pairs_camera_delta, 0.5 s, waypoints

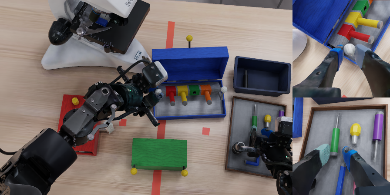R 283 83 891, -10 -49 87, 98 12 18, 22. L 28 -12 870, 58 -10 81, 54 79 -29, 15. Camera 890, 0 -35 -94

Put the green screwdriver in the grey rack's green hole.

R: position x=-3 y=-2 z=+11 rotation rx=+0.2 ry=-0.1 rz=-0.3 grip=+1 | L: position x=+0 y=+0 z=+0 rotation rx=-0.1 ry=+0.1 rz=-0.1 grip=-11
